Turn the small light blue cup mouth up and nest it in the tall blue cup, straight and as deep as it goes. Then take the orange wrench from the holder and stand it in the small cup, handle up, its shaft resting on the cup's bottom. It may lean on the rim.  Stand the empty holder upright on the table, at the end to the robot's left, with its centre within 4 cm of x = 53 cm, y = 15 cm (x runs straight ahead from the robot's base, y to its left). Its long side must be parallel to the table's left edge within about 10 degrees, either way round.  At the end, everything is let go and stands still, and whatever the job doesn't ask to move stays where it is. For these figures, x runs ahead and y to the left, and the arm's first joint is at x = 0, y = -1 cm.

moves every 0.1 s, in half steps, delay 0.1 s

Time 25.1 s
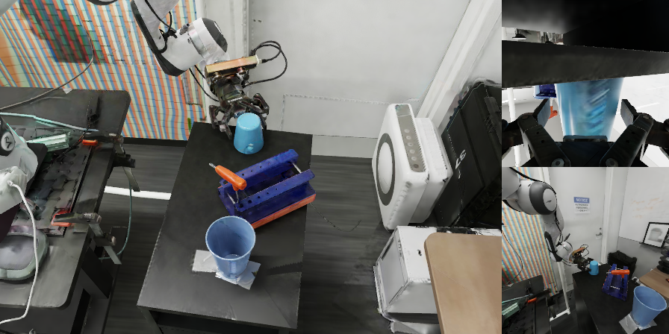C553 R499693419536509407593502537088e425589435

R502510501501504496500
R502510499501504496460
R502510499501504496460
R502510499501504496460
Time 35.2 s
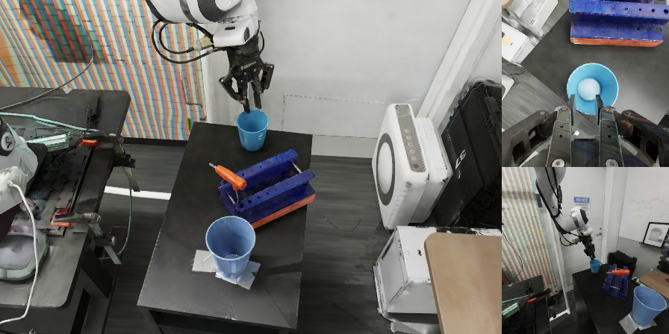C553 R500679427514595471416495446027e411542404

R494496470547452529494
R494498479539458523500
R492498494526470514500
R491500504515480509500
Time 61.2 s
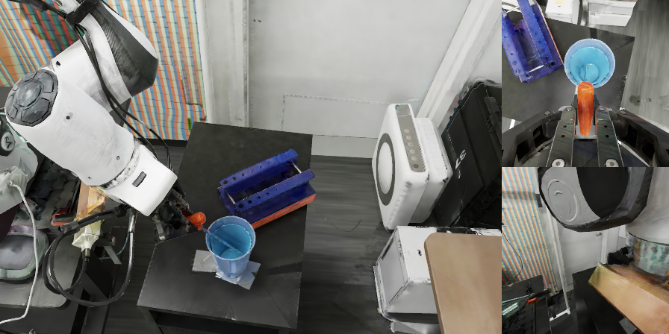C553 R474659338538592506509503400019e376525379

R504516491494500500490
R502518491493500498490
R502514491493500498490
R501508489493500498490
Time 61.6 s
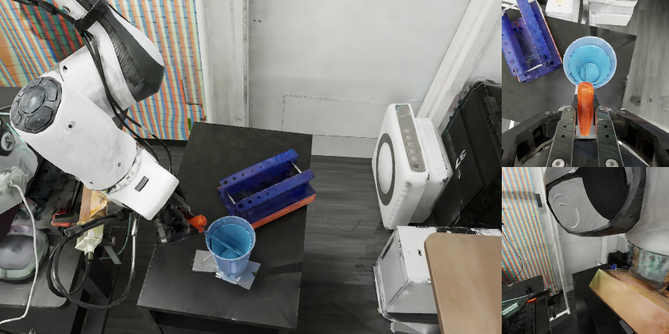C553 R474662338538592506510503401019e379525379

R499504490494500500490
R499502490494502500490
R498502492494502500490
R498500492494502500490
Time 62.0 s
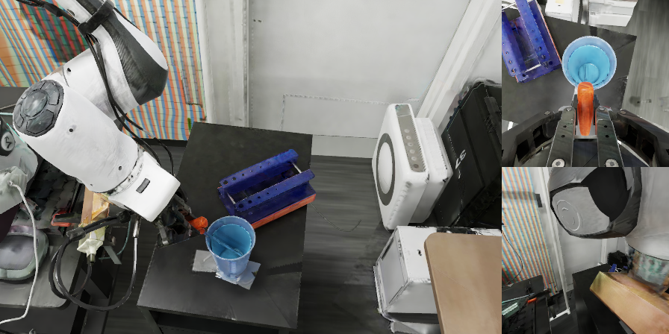C553 R475662338538592506510502401019e380526379

R497500495
R497500497
R496500499
R494500502
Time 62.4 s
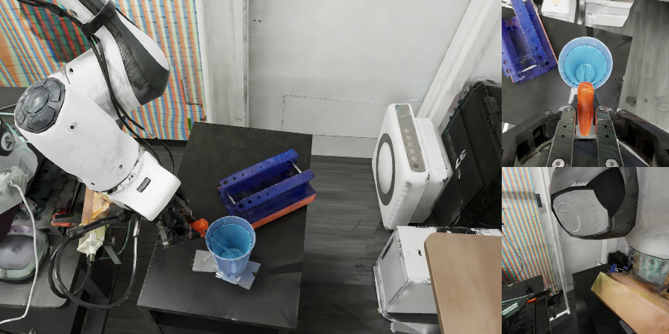C553 R475662337538592504510500400019e381526379

R495500503
R495500503
R497500503
R497500503
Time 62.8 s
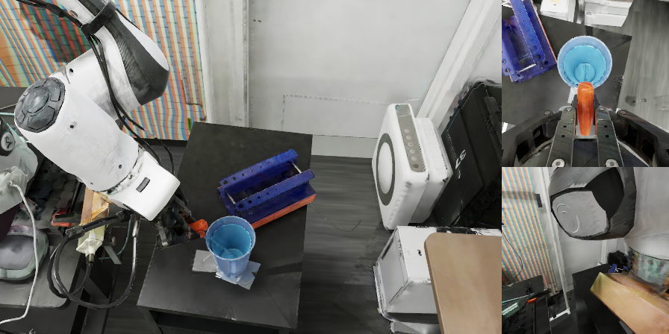C553 R475663336538592503510499400019e381526379

R497500503
R497500503
R497498503502500499526
R497498503502500499526
R497498503502500499526
R501496502502500499517
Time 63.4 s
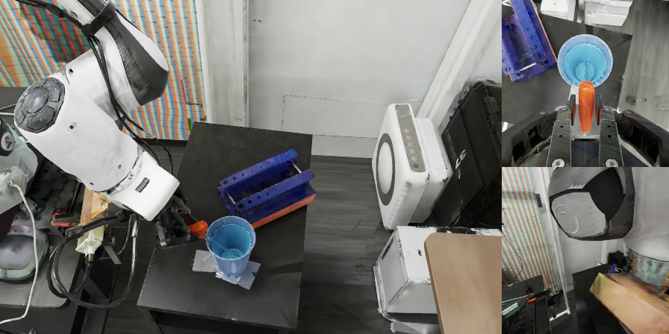C553 R474663337538593503509500400033e381526379

R504494501501500498507
R504494501
R504496501
R504498501
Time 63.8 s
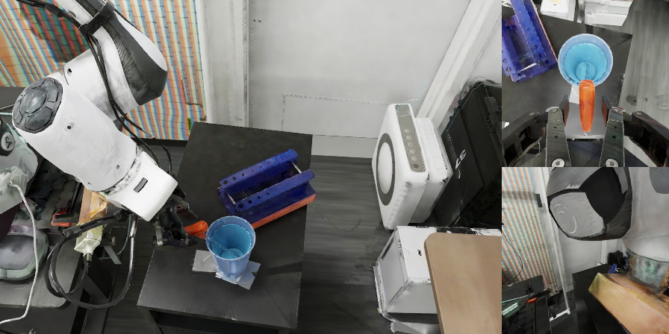C553 R474663337538592503508500400045e380526379

hold
hold
hold
hold
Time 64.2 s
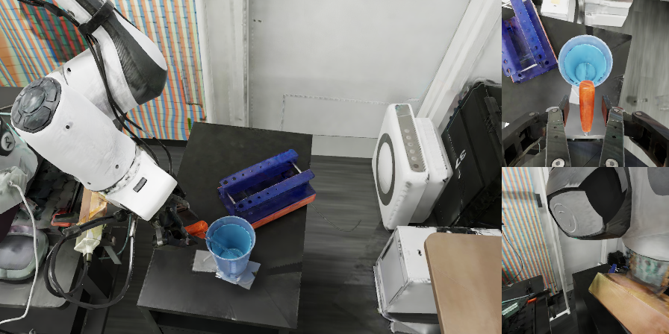C553 R474662337539592503509500400045e380526379

R492478500
R483454498
R492434523500496506500
R498424548500494508500
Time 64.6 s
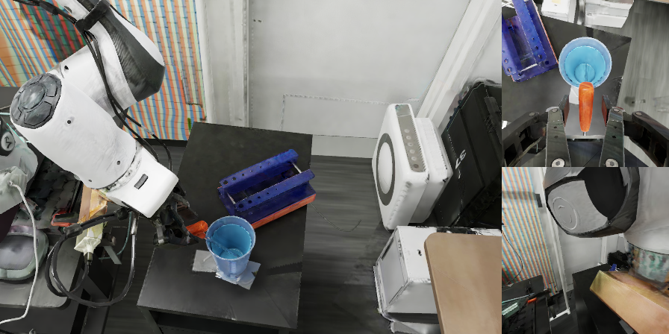C553 R475660337538592503511499401045e378525379

R523442581499490513500
R548466603498488515500
R565490613495486520505
R578506614494486522505
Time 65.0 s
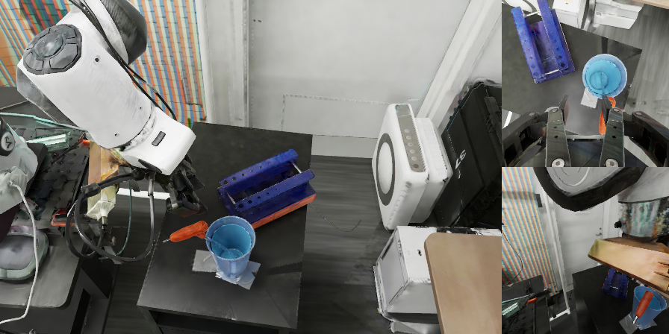C553 R479651348534594506519499402045e370524380

R589516609492486525507
R596524605491486527500
R595548599489484528500
R594566595489484528500
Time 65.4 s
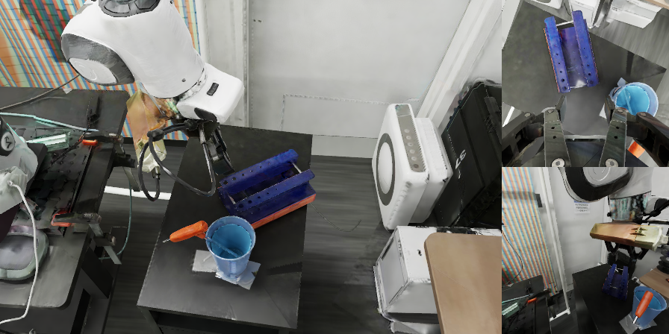C553 R489649367524597507530499405052e377525383

R580600584487484530500
R569624573487482530500
R557640557487484528500
R545648544488486526500
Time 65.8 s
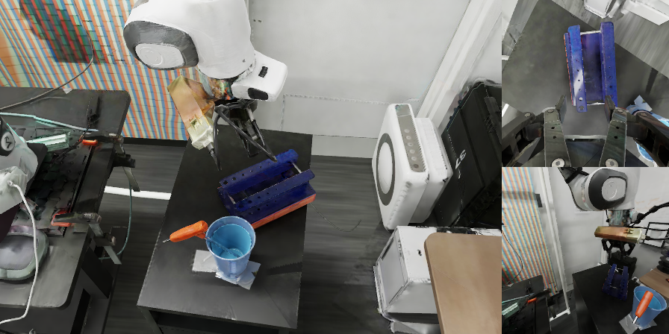C553 R499659382512599505541500409052e392530387

R535632532489490522500
R529614523490492517500
R522576511491496513500
R517548502494498508500
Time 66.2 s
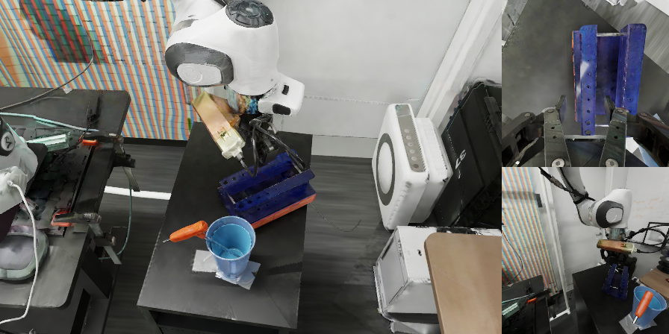C553 R502676388503600503548501412052e407537390

R512526497493502506500
R505518495495502505500
R503516495495502505500
R501518496495502505500
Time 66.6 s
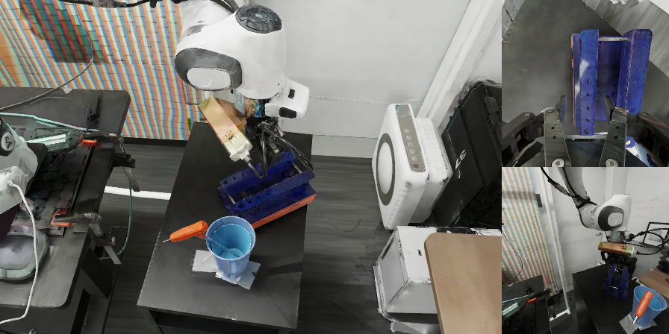C553 R504678389502600502549501413052e410540391

R501518496495504503500
R501516498
R502510499
R502504501
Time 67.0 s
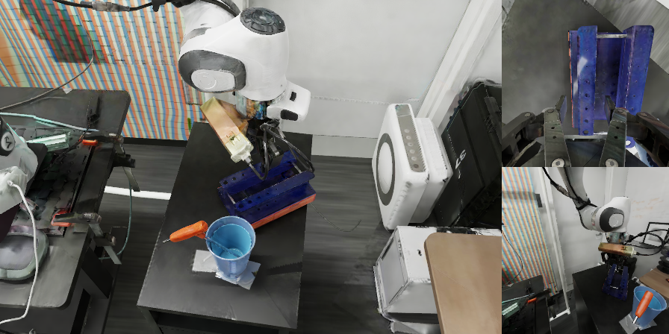C553 R504680388500600500549500413052e412541391

hold
R500496500
R498496501
R498496499
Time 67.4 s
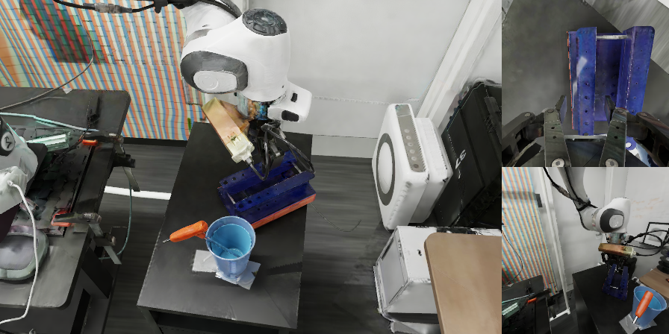C553 R504681388500600499548500412052e413542392

R498496499
R498496499
R498496499
R498496499
R498496499
R498510501
R498524501
R498536501
R498550501
R500558500
R500562500
R502550499
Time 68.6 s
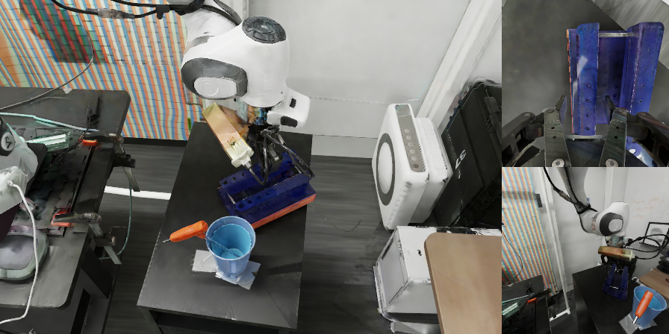C553 R504685388499600499548500412052e414543392

R504536499
R506520500
R506510500
R508506500
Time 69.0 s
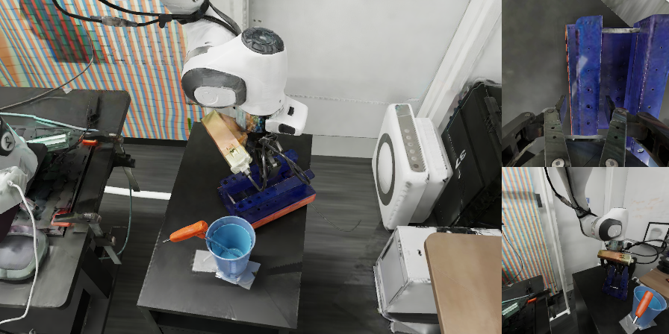C553 R503689388499600499548500412052e417545392

R506504500
R506504500501500498460
R506504500501500498460
R506504500501500498460
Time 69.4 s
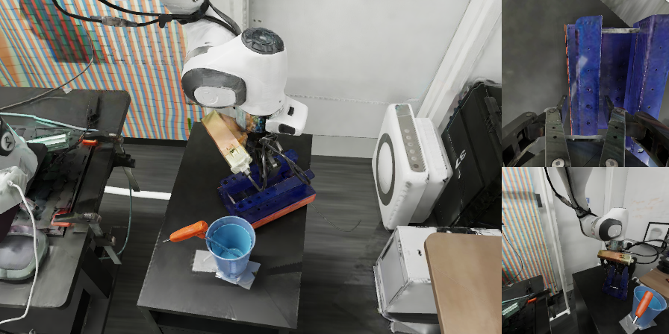C553 R503689388499600499548500412044e417545392

R507504502501500498462
R507506502501500498472
R507506502501500498474
R505506503501500498474
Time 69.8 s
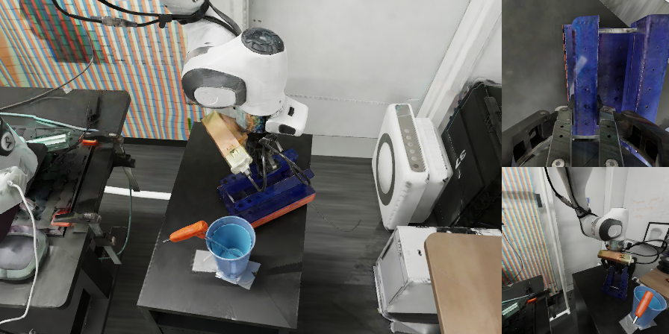C553 R503689388499600499548500412026e417545391

R505506503502500499474
R504506501
R502506501
R502506501
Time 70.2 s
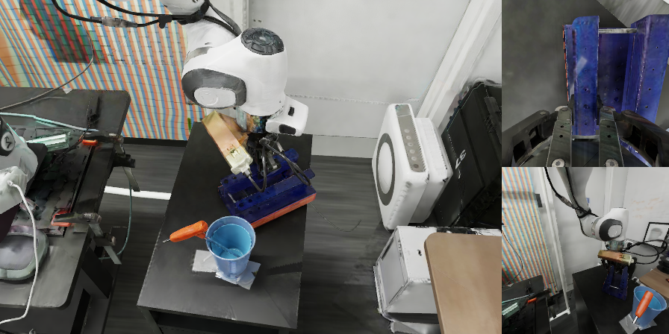C553 R504689388500600500548500412026e417545391

R502506501
R502490501
R502476501
R501464502
R500454500
R500454500
R498454499
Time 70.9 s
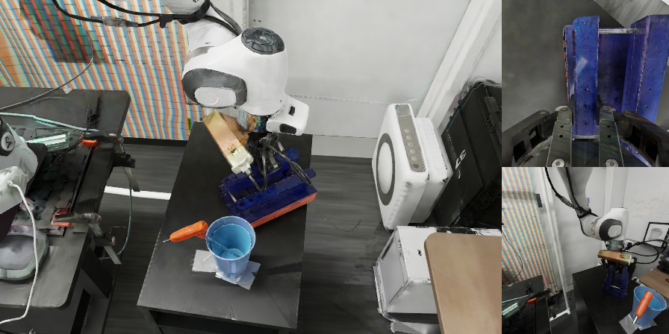C553 R505689389500600500548500412026e417545391

R495458497
R491458498
R491460498
R491460498
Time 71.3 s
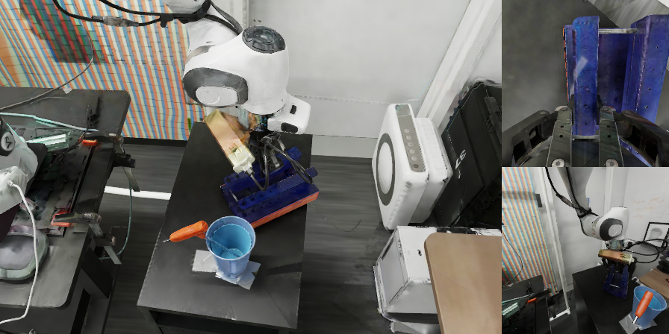C553 R505688389500600500548500412026e416545391

R493462498
R493472496
R493486496
R493498496
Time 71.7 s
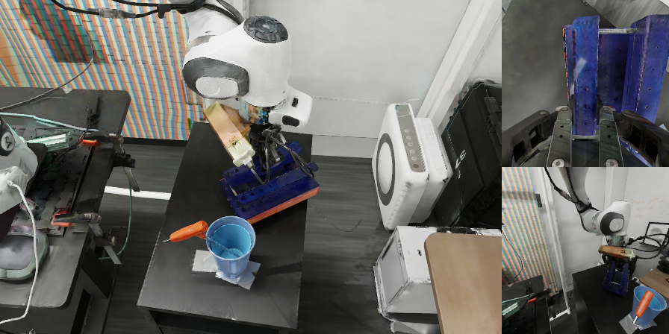C553 R505683389500600501547501412026e414543391

R493508496
R493510498
R497508497
R501504498
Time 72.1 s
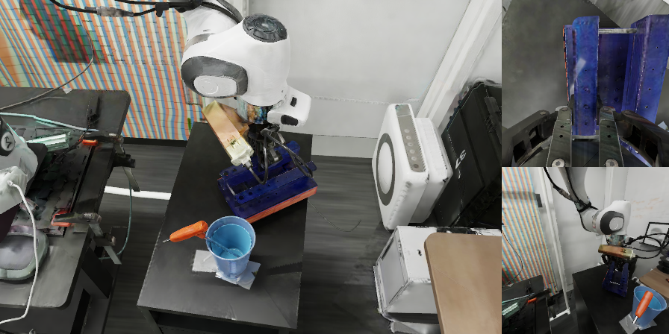C553 R504683389499600501548501412026e413542391

R505502497
R506502498
R506502498
R506502498
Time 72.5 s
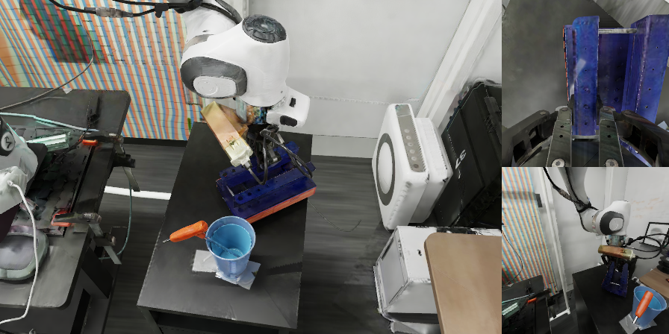C553 R503683389498600501548501412026e413542391

R506502498
R504502499
hold
hold
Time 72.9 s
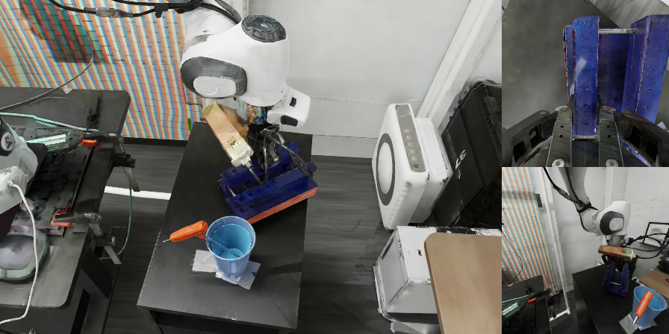C553 R504683388499600500548501412026e413542391

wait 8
R497500519499510498490
R494500539500518500490
R486500566500532500490
R477500587500542500490
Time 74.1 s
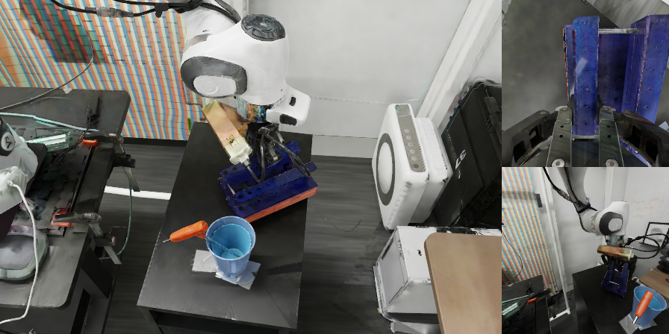C553 R504683391500600500544500410026e414543392

R480500572500536500490
R476498575500538500490
R474496575500544500490
R478494558500538500490
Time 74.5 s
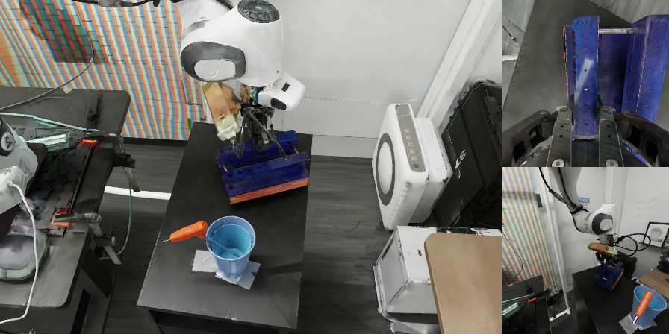C553 R502684403500600500527500404026e413543397

R474492567500540500490
R473492571502542499490
R475492561502538499490
R474494559502538501490
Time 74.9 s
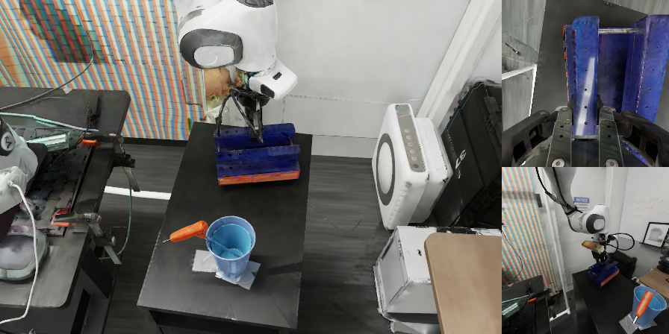C553 R500684413500600499509499400026e412542401

R476496552502536501490
R478496543502532501490
R480504534502526501490
R482510527502520501490
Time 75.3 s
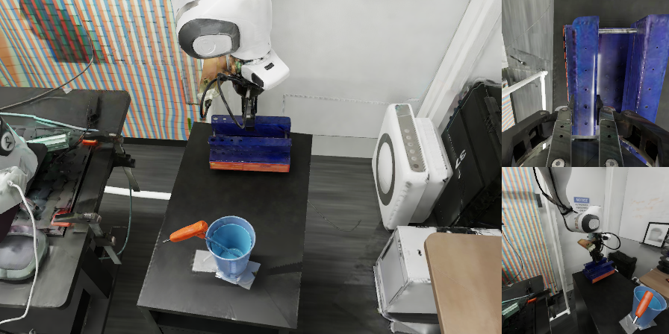C553 R499685421500600499494499400026e411542404

R484512519502516501490
R489516511502512501490
R490520509502508501490
R491522506502506501490
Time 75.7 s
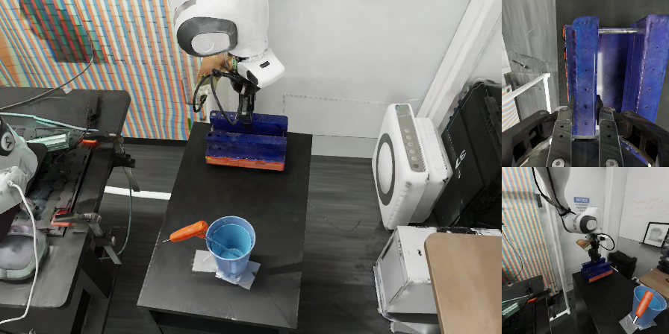C553 R497686423501600499489499401026e411543406

R491522506502506501490
R492520508503506503490
R492514508503506503490
R494508508503506503490
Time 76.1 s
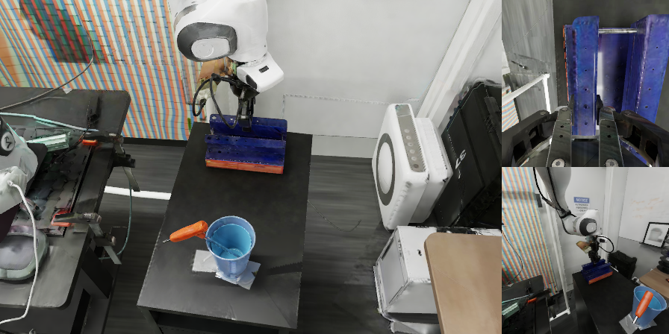C553 R497689423501600499488499401026e412544406

R494506510502504501490
R494506510502504501490
R494506510
R494506508503504503490
R494504508
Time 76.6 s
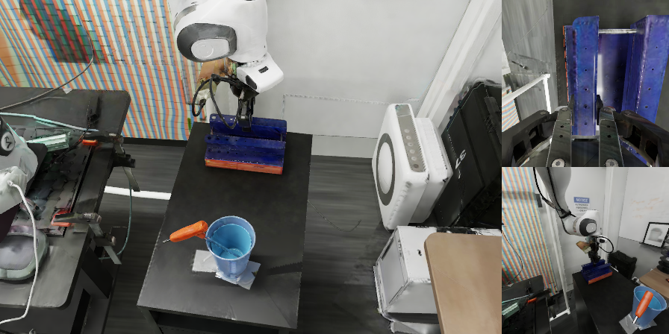C553 R497689424501600499487499401026e412544407

R495504505
R495504503
R495504503
R495504503
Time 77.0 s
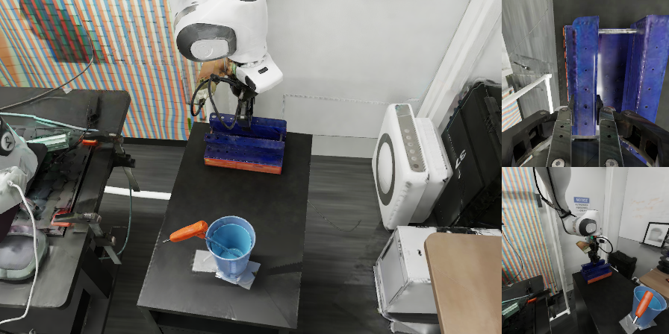C553 R497689424500600500486500401026e412544407

R495504503
R495504503
R497504503
R496504501
R496504501
R498504499
R498504499
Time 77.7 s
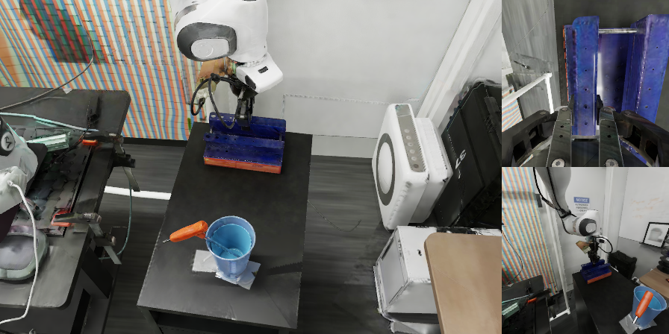C553 R497689425500600500486500401026e412544407

R498504499
R498504499
R498504499
R498504499
R498504499
R498504499500500500527
R498504499500500500527
R498504499500500500527
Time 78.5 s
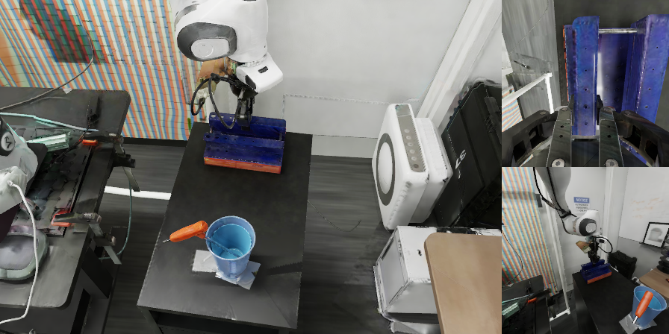C553 R496689425499600500486500401030e412544407

R505498497501500498519
R511488495501500496509
R515484496
R514484496
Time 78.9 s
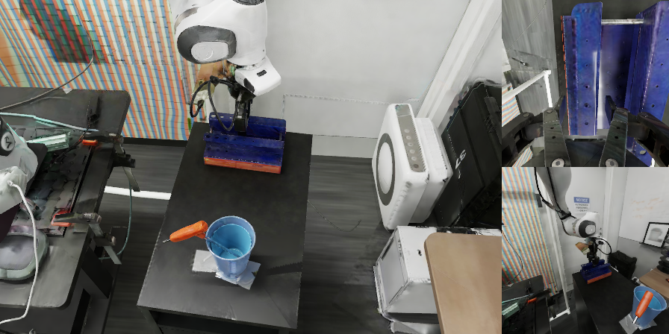C553 R495691425498600500486499401053e413545407

R509486496
R503490495
R499492496
R495496497
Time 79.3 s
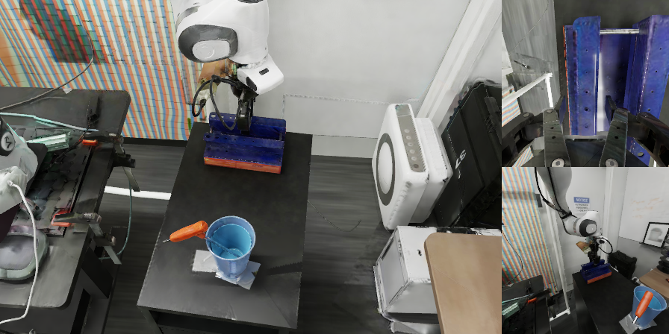C553 R497690425500600500486500401053e413545407

R493498498
R493474498
R493448498
R489410499500500500511
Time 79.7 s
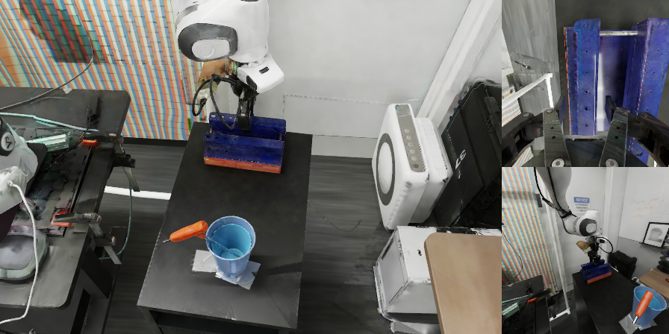C553 R497688425500600501486501401053e412544406

R481380497499500502511
R470360496497500503525
R464354495497502503516
R461374494497502503524
